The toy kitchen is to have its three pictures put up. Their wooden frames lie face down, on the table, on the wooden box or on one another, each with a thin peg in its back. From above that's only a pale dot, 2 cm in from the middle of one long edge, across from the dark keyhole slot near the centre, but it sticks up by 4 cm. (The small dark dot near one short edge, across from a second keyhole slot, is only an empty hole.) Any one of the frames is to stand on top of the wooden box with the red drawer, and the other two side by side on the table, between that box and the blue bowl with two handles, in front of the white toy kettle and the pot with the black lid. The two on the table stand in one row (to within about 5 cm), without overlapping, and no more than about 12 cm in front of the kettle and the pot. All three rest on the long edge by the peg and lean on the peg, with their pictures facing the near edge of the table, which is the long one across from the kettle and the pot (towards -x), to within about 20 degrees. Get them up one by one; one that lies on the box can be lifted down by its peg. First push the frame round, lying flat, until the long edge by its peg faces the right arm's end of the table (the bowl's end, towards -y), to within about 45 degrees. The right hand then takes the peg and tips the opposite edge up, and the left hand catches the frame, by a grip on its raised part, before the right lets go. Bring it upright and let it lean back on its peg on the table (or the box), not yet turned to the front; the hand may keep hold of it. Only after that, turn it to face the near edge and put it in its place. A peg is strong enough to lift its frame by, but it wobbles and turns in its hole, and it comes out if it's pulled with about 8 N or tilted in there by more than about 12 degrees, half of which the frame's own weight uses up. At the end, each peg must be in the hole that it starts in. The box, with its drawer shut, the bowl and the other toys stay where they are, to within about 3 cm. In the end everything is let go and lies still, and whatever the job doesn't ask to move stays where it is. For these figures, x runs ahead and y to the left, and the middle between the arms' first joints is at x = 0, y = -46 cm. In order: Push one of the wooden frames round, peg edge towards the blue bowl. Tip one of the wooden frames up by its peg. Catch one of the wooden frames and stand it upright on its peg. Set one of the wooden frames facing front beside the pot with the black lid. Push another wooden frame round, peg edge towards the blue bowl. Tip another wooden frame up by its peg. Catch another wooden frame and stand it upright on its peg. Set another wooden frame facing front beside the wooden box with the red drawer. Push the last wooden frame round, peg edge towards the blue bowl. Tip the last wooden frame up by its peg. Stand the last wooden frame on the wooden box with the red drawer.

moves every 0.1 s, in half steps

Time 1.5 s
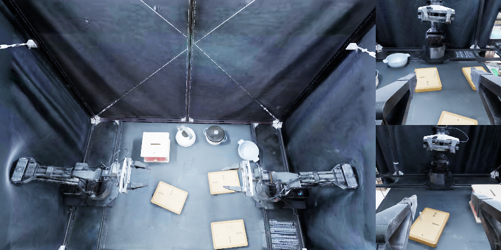C563 R551730302400496500500497600064 L472734304600499498498495400065

R498516496501498493460 L522480496508504498460
R497530493500496487460 L545460492518508496460
R495540489499496480460 L562442490524508495460
R494532492499496485468 L547450497522504494468
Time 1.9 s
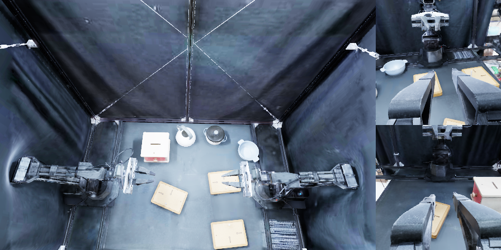C563 R550735302400503499499496600012 L479730302600499493493503400012

R495534489500496482480 L553454494520506495480
R496538487499494480500 L564452494522510496500
R497542484500494478500 L574446493527510496500
R497526488500494487500 L553456499520506495500
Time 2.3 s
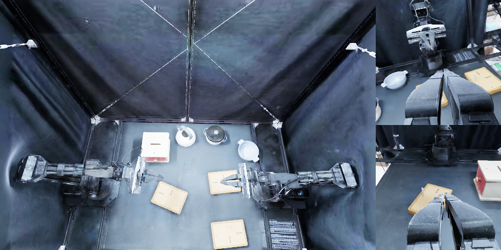C563 R550742300401515497497496600000 L489724299599500487487516402000

R498526487499494485500 L556464497521508497500
R498532487498494483500 L567468496523510498500
R498536483499492480500 L579468498528512498500
R501538484500492478500 L582476500527514500500
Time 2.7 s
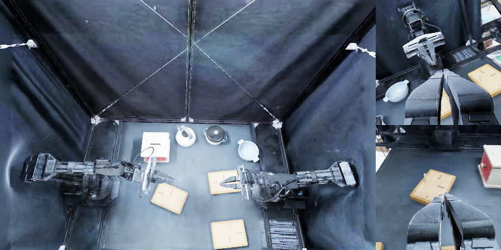C563 R550749299404526496494496600000 L501722297598504479479530407000

R504538485500492478500 L583482502527514500500
R503534488499492479500 L580484506527512500500
R503532488499492479500 L579496506525512501500
R506530488497492479500 L577502512526512503500
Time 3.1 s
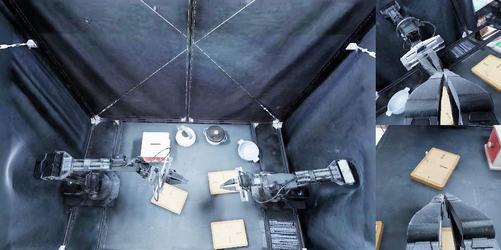C563 R552757297409540494491494599000 L515726296595513471469543415000

R506530486495494480500 L574506515526512503500
R508528489493496481500 L571512519525512506500
R507528492495496480500 L568520521523512507500
R508528494498498481500 L567522523523510507500
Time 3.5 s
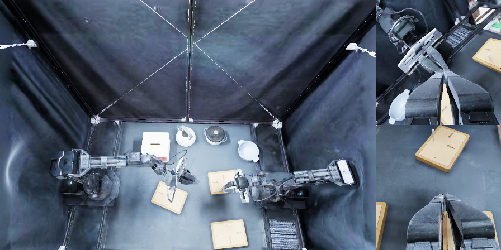C563 R554765296415552491487496599000 L527734297591524465458552426000

R504514494498500487500 L545504520516506501500
R506512495500498487500 L541506525516504501500
R509516491502496486500 L544516527517506503500
R511524490502496481500 L552526535519506507500
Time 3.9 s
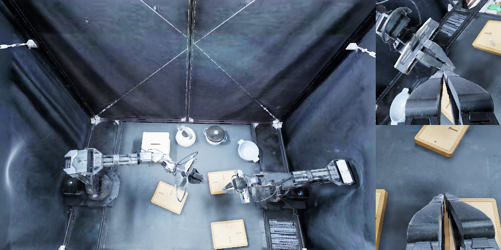C563 R556770295421561491486497599000 L535742300587534463450557435000

R506514490501496488500 L538508528512504503500
R507512492501496488500 L534510530514502502500
R512516492499496485500 L537516535515502504500
R514522493502496481500 L543528544519504507500
